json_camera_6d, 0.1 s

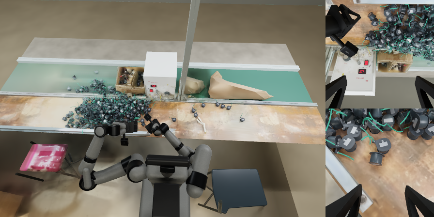R -105 132 1360, -44 -3 90, 72 -60 34, 56. L -217 103 1083, 4 -5 100, -100 -3 4, 89. Camera 1326, -1 -52 -86
{"right": {"position": [-0.105, 0.132, 1.360], "rotation": [-0.529, -0.798, -0.290, 0.724, -0.602, 0.337], "gripper": 0.056}, "left": {"position": [-0.217, 0.103, 1.083], "rotation": [-0.027, 0.998, 0.055, -0.999, -0.029, 0.036], "gripper": 0.089}}

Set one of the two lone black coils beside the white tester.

{"right": {"position": [-0.112, 0.132, 1.365], "rotation": [-0.523, -0.801, -0.292, 0.722, -0.598, 0.347], "gripper": 0.056}, "left": {"position": [-0.217, 0.103, 1.083], "rotation": [-0.027, 0.998, 0.055, -0.999, -0.029, 0.036], "gripper": 0.089}}
